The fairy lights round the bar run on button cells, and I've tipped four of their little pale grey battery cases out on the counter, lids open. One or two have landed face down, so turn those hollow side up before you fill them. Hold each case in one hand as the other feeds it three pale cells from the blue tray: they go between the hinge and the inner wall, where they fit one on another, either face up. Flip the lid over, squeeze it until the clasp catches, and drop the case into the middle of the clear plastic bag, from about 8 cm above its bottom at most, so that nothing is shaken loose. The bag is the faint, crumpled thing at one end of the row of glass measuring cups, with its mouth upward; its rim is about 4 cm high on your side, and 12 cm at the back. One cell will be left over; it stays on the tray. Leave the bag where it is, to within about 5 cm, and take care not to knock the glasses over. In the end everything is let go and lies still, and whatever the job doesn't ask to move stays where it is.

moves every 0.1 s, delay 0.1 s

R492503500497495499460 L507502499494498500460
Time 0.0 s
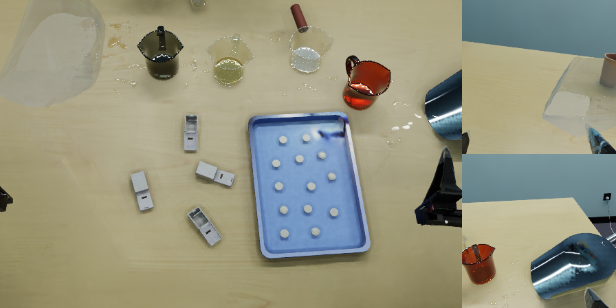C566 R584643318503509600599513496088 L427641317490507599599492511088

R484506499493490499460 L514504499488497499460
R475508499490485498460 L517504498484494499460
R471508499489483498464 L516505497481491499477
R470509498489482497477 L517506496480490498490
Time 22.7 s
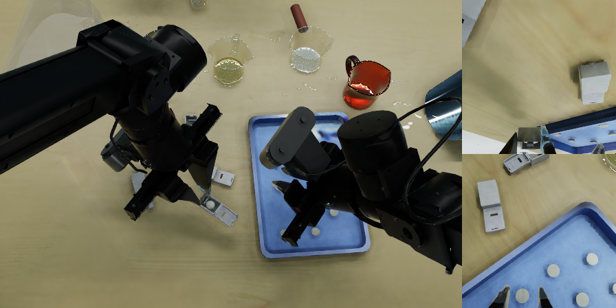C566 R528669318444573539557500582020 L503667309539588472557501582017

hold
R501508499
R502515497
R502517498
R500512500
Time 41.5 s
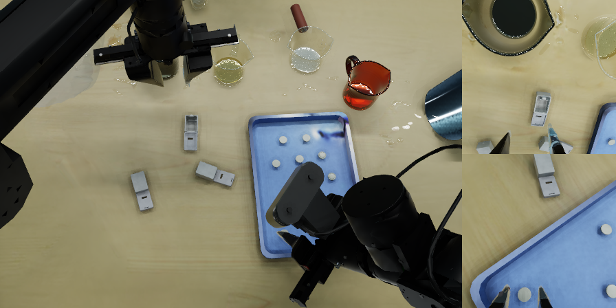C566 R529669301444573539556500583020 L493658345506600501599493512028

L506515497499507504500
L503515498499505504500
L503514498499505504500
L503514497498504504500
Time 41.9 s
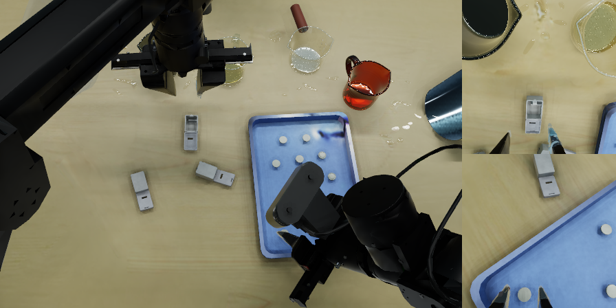C566 R529669301444573539556500583020 L496662345504600501600496505028

L502512497498504504500
L502510497499503503500
L501510497499503503500
L501511498499503503500
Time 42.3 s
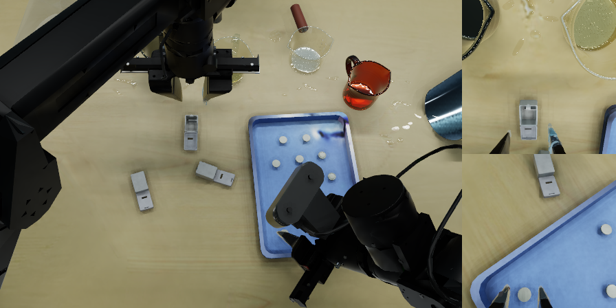C566 R529669301444573539556500583020 L498664344503600500600497501028

L499509498498502503500
L498507498498501503500
L497504498
L497504497
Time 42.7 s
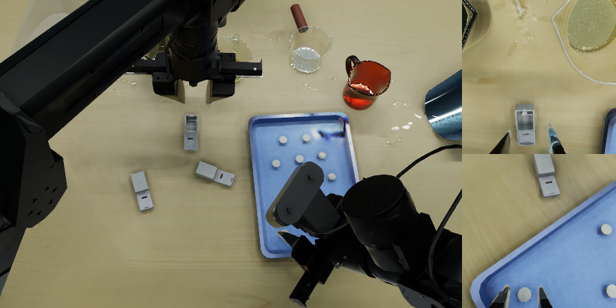C566 R529669301444573539556500583020 L498666344502600500600498499028

L497504497
L497504497
L498504498
L499502499
hold
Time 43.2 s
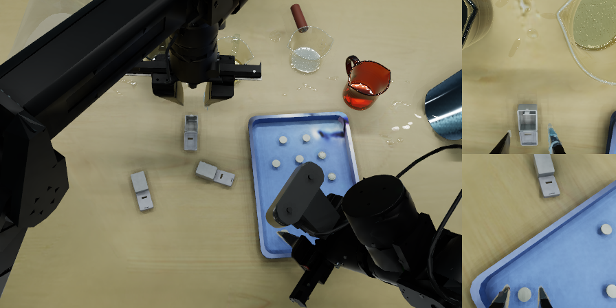C566 R529669301444573539556500583020 L498667344500600498600500499028

hold
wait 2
R501508500 L499509499
R502515499 L497519499500499500500
R502518499 L498520500
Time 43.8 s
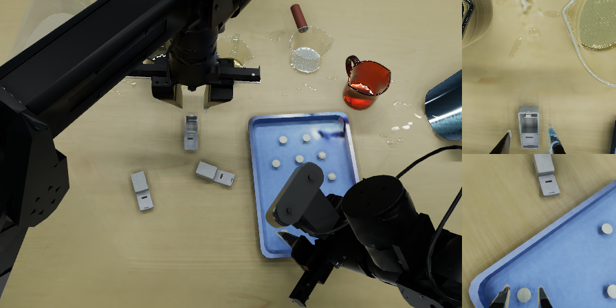C566 R530672301444574538557500582020 L497671343498600497600501499028

R500514500 L500513503502499498500
R499506501 L501509504502499498500
R500503500 L501509503
R501502499 L501505502
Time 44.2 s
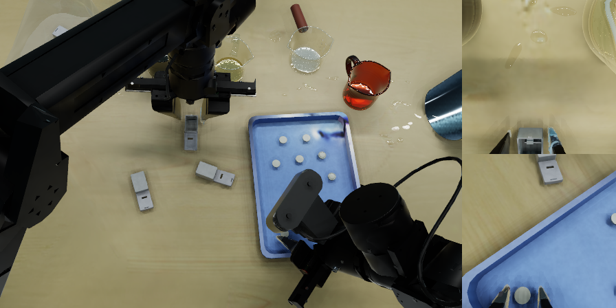C566 R529674301444573539557500582020 L497676343499600497600501499028

R501502499 L500502501
R501503499500500499488 L500501501501499499481
R500502499501500499488 L500501501501499499481
R501502498500500499493 L498501500500499501490
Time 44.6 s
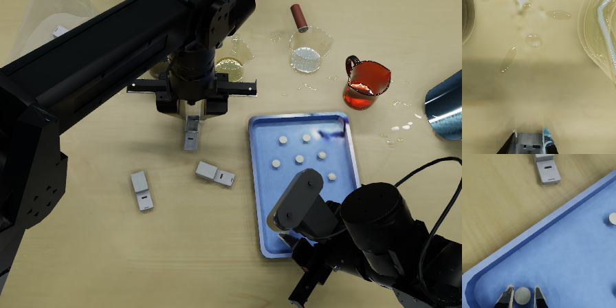C566 R529674302444573540557500582009 L497676343501600499600499499018

R501502499 L498501500500499501492
R501502499 L498501500500500501492
R501502499 L499501500500500500492
R501494499 L500491496500493500490
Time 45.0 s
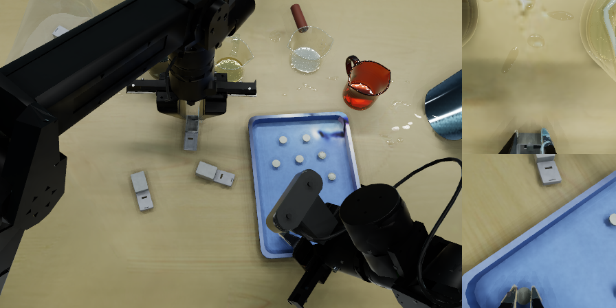C566 R529674302444573540557499582009 L497676343500600499600500500018

R501485499 L500480492500485500490
R500480500 L502475484500480500490
R499478502 L505472480501478499490
R500487502 L507480474501477499490
